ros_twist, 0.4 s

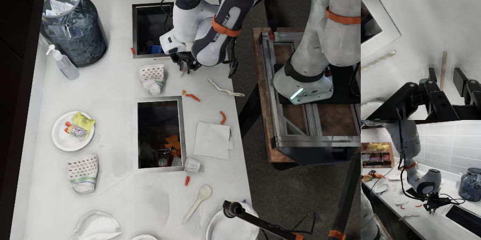R 410 -60 13, 1 1 -100, -90 44 0, 31. Camera 431 499 904, 0 -36 -93, -100 0 0

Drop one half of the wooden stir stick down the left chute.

twist: {linear: {x: 0.000, y: -0.001, z: -0.007}, angular: {x: 0.00, y: 0.00, z: 0.00}}
gripper: {position: 0.000}
